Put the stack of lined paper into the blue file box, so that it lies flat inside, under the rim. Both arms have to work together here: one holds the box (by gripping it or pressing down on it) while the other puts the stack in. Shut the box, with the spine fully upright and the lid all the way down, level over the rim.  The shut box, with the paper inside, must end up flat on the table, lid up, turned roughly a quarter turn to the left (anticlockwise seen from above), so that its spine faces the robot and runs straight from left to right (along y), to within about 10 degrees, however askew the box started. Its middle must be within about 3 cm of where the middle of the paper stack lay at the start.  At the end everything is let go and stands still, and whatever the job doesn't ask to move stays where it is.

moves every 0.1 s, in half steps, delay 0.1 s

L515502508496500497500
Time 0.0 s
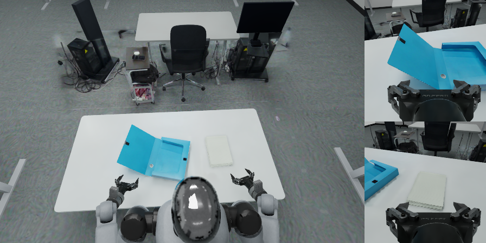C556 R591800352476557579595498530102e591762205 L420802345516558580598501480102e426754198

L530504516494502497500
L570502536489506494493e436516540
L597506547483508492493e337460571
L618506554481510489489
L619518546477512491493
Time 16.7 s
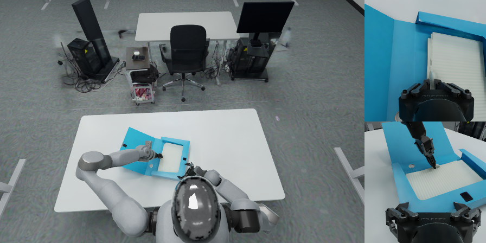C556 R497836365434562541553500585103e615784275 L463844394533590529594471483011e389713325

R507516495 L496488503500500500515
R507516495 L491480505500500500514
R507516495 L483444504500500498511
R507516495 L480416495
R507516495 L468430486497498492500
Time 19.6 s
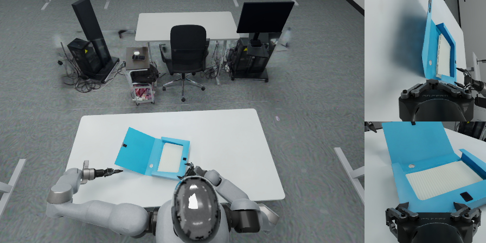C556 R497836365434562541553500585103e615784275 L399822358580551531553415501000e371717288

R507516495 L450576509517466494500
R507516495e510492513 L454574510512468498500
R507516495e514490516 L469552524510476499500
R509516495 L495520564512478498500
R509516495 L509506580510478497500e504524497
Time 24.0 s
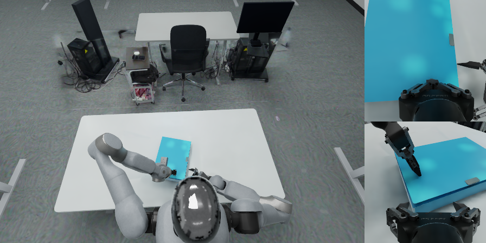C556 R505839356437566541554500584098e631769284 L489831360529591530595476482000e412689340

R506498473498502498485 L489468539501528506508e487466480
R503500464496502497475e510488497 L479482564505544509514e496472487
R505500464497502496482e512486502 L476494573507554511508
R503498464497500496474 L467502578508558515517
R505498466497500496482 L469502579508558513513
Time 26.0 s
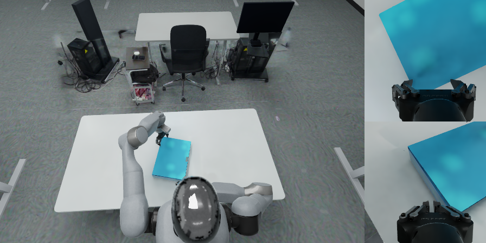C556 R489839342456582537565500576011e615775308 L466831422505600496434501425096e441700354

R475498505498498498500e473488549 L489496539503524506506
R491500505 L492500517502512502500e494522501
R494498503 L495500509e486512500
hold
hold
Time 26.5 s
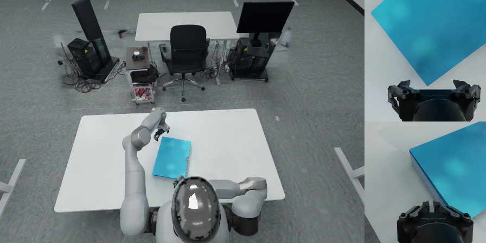C556 R486839343456582536564500577011e610775315 L464830427503600498426501432101e444705354

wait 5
L500508498
L501516496
R500502502e500478532 L501538494
R501504504e498470544 L501552496e494550501
R502504512 L503552492e490550499
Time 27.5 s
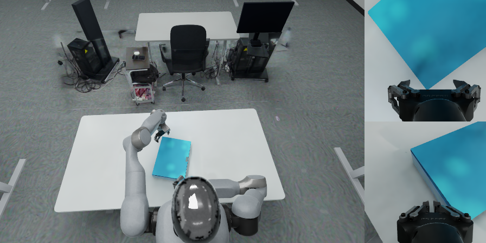C556 R486839343456582536564500577011e610772318 L465837425502600498426500433101e444708355

R501506506 L509540491
R510506501e506468531 L512518487500496500500
R520504501e513458536 L515506480498494500500
R565500497502502498500 L521498466495484493500e467498494
R599496487500504500500 L520496458491474489500e451502491
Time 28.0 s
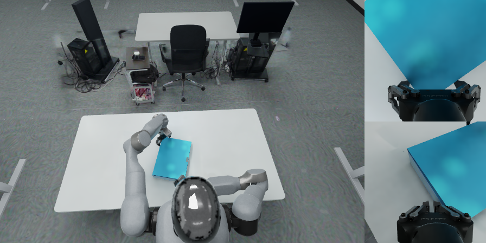C556 R491840344456582537564499577011e615764321 L468842421504600496431500428101e440713354

R617498485498506500500 L522496453490470487500
R616494493e595420456 L531498450490470487500
R615494501500506500500e587414451 L531496452490472487500
R616494509 L530496454492472487500
R617494516 L534496456494472487500
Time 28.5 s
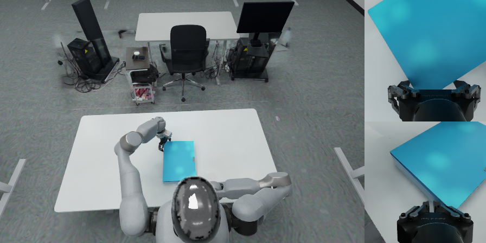C556 R519839342457582538566500575011e636747309 L474841410518598491454500411101e429712351

R616494522500506500500 L536496454494472487500e450504481
R615496530500508500500 L538496455495472489500e450508481
R613496533500508500500 L542498455495472489500
R614498541502508498500 L548498456495472489500
R610496549502508498500 L546498458497472490500
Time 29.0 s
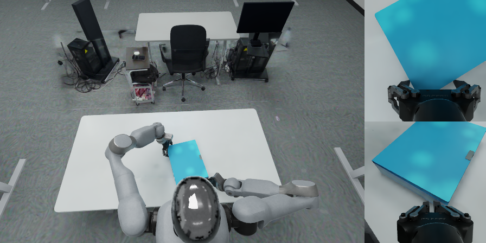C556 R546839348458582538568500573011e649729293 L483840401529596494480500402102e418713347

R608496555500506500500e518460442 L546498458499472490500
R607494563502506500500e513468449 L548498458499472490500
R604496566502508500500 L554498457497472490500
R598498566502508500500 L556500459497472490500
R593494573502508498500 L555500465499472492500
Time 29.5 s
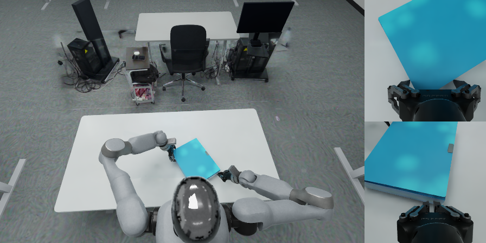C556 R570839361460583539571501571011e652721283 L494840393537593504508501400102e411716343

R591494577502508498500 L555498465501472492500
R584492580500510498500 L559496468501472492500
R582494580500512498500 L561498468501472494500
R571492584500510498500 L562498472501472494500
R569494584500510498500 L562496472501472492500e515518508
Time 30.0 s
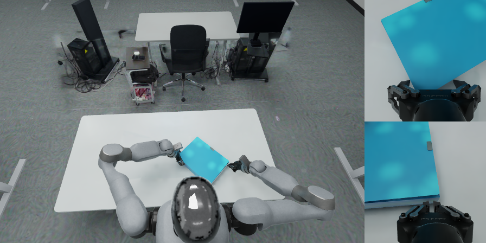C556 R591838378465585540575500566011e652721285 L508839387540590516536501407102e409724341

R562492591500510498500 L563496478501472494500e524512513
R560494591498510500500 L565496480503474496500
R554492596500510500500e487534541 L565498482503472494500
R552492598500510498500e484536542 L567498483503472494500
R544494595500508500500 L568498489503472494500e551518523
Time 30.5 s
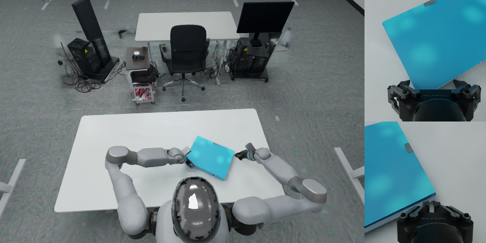C556 R606837399470586540580500560011e649726295 L522839384537588529560501420102e416732343

R540494596498508500500 L570496491505472495500e561512526
R533492601500510498500 L565496497504472497500
R528490605500510498500 L565498497505470495500
R523492600500508498500 L566498505505470495500
R519490599500508498500 L562500506504472497500
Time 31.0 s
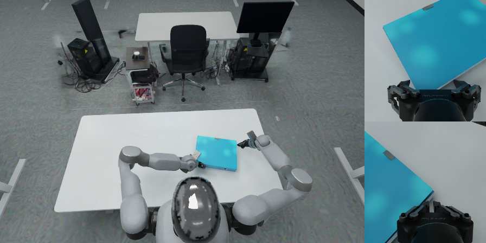C556 R614837422474588540584500554011e641733310 L539838383531585541579500439102e430740346

R513492582500506500500 L551500511504476497500
R509494570500506500500 L541500510503480496500
R508496547 L525500509502486498500e532536490
R504494533 L517500506502490500500e522532489
R502494516 L508502503
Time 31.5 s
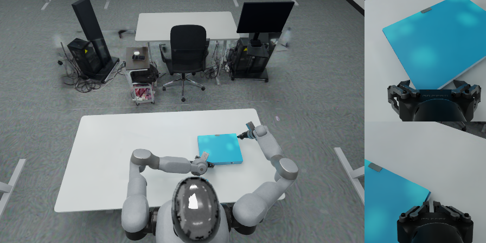C556 R616837436477589540586500550010e633736322 L548838384526584548588500452102e440748346

R500494512 L506500503
R499494508 L499500504
R497494506
R497494506
R497494506
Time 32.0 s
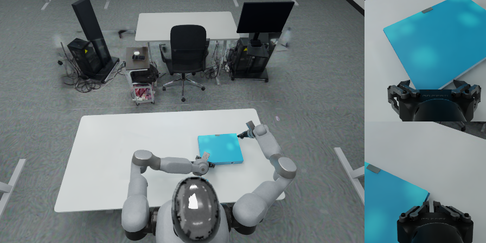C556 R616837437477589540586500550010e632736324 L549838384526584548588500453102e442750346

R499494504
R500496502
hold
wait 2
R510496499 L497498496
R521494497 L493496491
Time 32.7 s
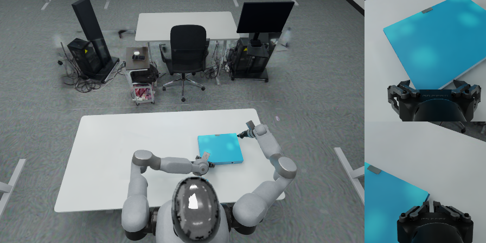C556 R616836437476588540586500551010e633735323 L549838384525584549588501453102e441750345

R540482487500502498513 L487492478
R552472477498502498513 L480488471
R551460468498500500532 L474472466e461508487
R545454464500500500525 L468460467e455504486
R543452461500500500538 L468450465
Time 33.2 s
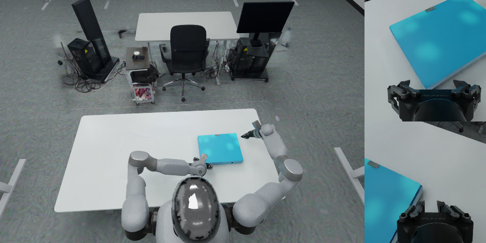C556 R626828431476588540586500550042e638731317 L542833379525584549589501454102e435749344

R540452459500500500526 L465446463
R540450461500500498539 L465442463
R540452459500500498527 L465442463
R532460470500500500528 L474452470
R525472477498500500516e513474480 L481464477
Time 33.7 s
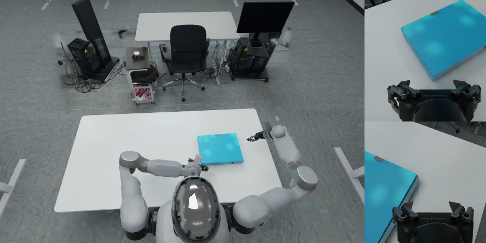C556 R636817422477588541586500550092e645724307 L533820372525584549589501454102e425746343

R512486487498500500509e505482493 L490482487
R503496494 L497492494
hold
hold
hold
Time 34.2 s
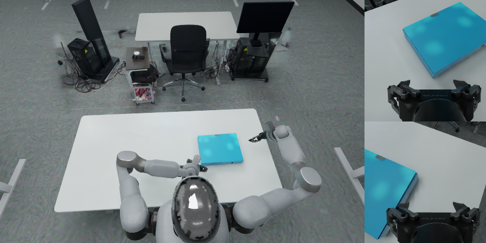C556 R637815421477589540586500550101e646722305 L532818370525584549588500453102e423745342

hold
hold
hold
hold
hold
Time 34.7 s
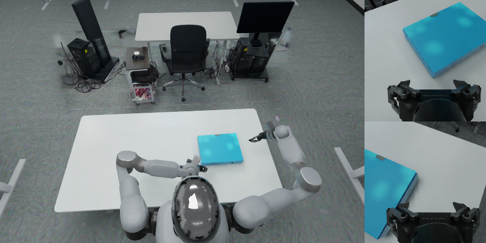C556 R637815421477589540586500550101e646722305 L532818370525584549588500453102e423744342

hold
hold
hold
hold
hold
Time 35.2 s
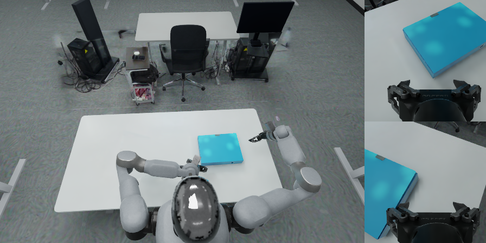C556 R637815421477589540586500550101e646722305 L532818370525584549588500453102e423744342

done
